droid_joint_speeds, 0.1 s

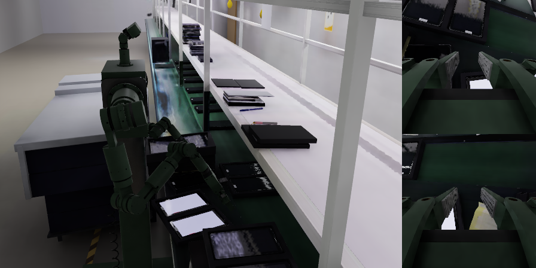R joints 101 -84 50 113 -1 -87 -144, 417 -272 206, 51 17 -84, 12 -99 -12, 49. L joints -69 -94 152 -116 49 84 -62, 377 206 158, 59 -2 -81, 17 -98 14, 41. Camera 78 -1768 1087, 13 93 -34, 99 -14 0

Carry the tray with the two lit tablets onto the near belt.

[-0.60, 0.14, -0.13, -0.14, -0.39, 0.91, 0.08, 0.50, 0.48, 0.05, 0.06, 0.58, 0.86, -0.59, -1.00, 0.50]
